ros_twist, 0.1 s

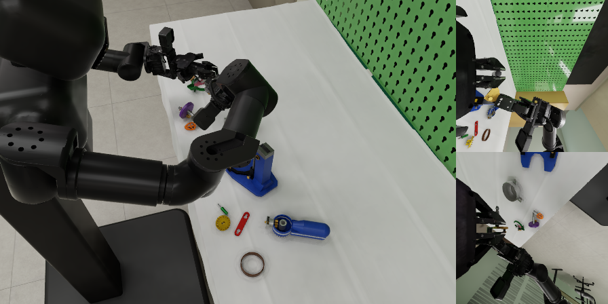R 394 177 262, -15 75 -65, -61 45 65, 16. L 413 254 273, 80 -60 9, -60 -80 -1, 14. Camera 242 -662 1050, 14 60 -79, 97 -23 0

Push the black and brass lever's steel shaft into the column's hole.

right_twist: {linear: {x: 0.016, y: -0.088, z: 0.083}, angular: {x: 0.00, y: 0.00, z: 0.00}}
right_gripper: {position: 0.016}
left_twist: {linear: {x: 0.000, y: -0.002, z: 0.004}, angular: {x: 0.00, y: 0.00, z: 0.00}}
left_gripper: {position: 0.000}
